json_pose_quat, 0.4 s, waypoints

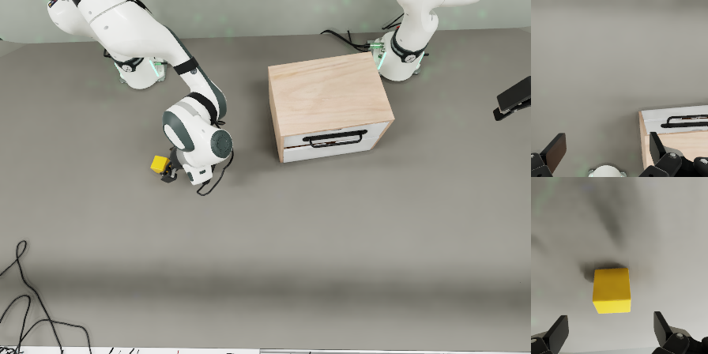R 436 -336 84, -17 -68 -71, 97 -26 1, 88. L 525 478 486, -8 2 -100, 5 -100 -3, 89. Camera 797 34 930, -34 -4 -94, 0 100 -4
{"right": {"position": [0.436, -0.336, 0.084], "rotation": [0.236, 0.734, 0.562, -0.299], "gripper": 0.088}, "left": {"position": [0.525, 0.478, 0.486], "rotation": [0.012, -0.999, -0.026, 0.038], "gripper": 0.089}}

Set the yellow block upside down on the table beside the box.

{"right": {"position": [0.424, -0.378, 0.026], "rotation": [0.234, 0.731, 0.565, -0.302], "gripper": 0.049}, "left": {"position": [0.524, 0.478, 0.486]}}
